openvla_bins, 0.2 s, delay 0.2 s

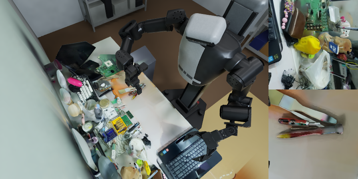R -6 9 1151, 3 50 86, 70 61 -38, 92. L 288 338 837, -77 53 36, -32 -81 50, 92. Camera 1085, 0 -53 -85

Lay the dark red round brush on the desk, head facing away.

128 129 129 125 124 123 255 128 128 128 128 128 128 255
